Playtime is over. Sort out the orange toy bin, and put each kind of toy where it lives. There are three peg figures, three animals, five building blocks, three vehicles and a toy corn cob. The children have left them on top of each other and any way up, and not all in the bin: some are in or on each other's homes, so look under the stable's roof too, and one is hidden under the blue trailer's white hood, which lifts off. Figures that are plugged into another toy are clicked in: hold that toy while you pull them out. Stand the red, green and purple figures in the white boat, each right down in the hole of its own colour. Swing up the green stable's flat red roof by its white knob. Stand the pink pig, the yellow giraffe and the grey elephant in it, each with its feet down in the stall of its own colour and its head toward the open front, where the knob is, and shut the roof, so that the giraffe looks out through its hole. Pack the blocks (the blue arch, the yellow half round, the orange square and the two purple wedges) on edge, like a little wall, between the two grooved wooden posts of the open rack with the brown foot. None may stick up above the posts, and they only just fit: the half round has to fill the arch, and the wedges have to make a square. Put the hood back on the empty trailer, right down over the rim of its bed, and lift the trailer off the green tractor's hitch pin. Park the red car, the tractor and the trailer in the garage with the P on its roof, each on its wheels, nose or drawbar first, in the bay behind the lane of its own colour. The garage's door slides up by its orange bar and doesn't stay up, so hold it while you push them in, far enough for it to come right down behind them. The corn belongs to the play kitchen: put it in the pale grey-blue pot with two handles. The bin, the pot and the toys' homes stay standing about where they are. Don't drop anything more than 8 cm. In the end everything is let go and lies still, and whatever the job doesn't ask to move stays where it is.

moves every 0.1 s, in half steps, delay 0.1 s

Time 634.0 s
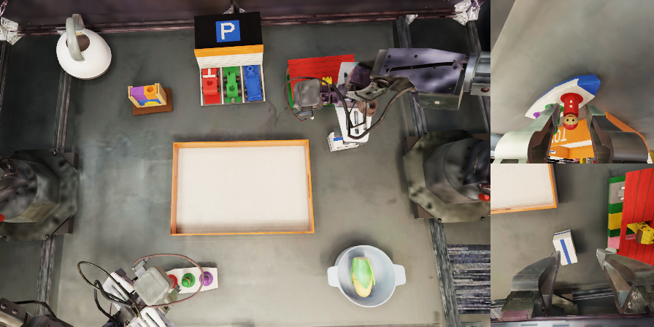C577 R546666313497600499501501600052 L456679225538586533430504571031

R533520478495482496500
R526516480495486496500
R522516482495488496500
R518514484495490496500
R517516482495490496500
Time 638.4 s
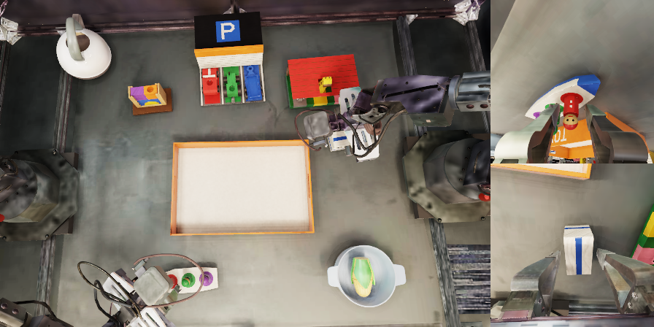C577 R553682308501600496483504598047 L456679225538586533430504571031

R501500498500500500483
R500500500500500500491
R500500500500500500491
R500500500500500500491
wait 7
R497494500
R494490501
R488474506500494500490
R480456509502488501490
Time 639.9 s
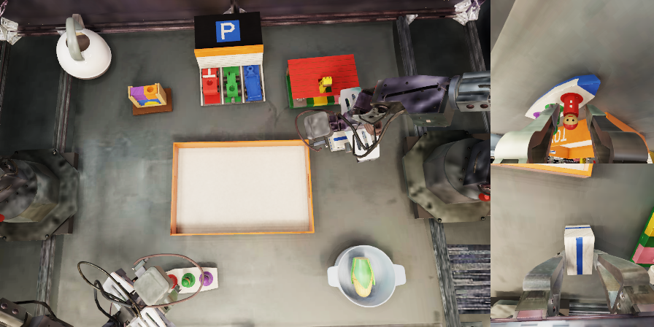C577 R553682308502600495483505598035 L456679225538586533430504571031

R463440521502476504490
R451430530503468505490
R442426538503462505490
R441426542505460504490
R440432544503460502490
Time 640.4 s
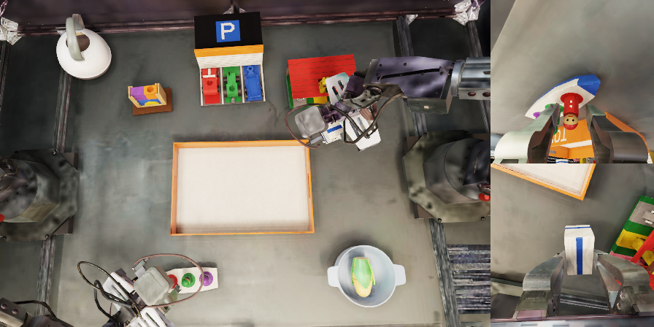C577 R545670312502600496460505591035 L456679225538586533430504571031

R442440544502460501490
R441448545503460502490
R443454546503460502490
R441462545503460502490
R440466547503460502490
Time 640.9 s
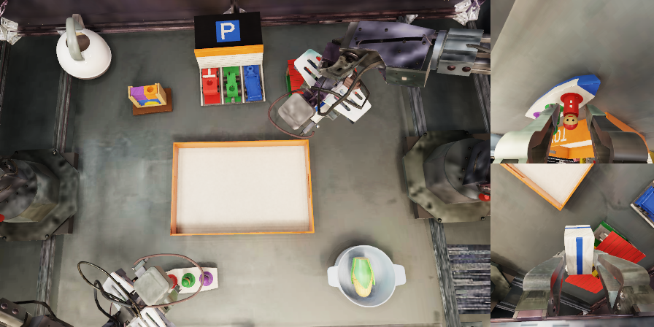C577 R532659319503600498431503572035 L456679225538586533430504571031

R444478545503460502490
R447484544503460502490
R448496543503460502490
R448502543503460502490
R445510546503460502490
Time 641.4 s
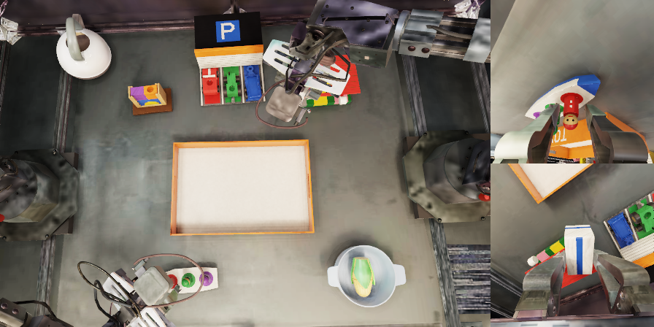C577 R519658326503600499410503544035 L456679225538586533430504571031

R444514548503460502490
R443524546503460502490
R441528548505460504490
R461514536503476502490
R468514533503480502490
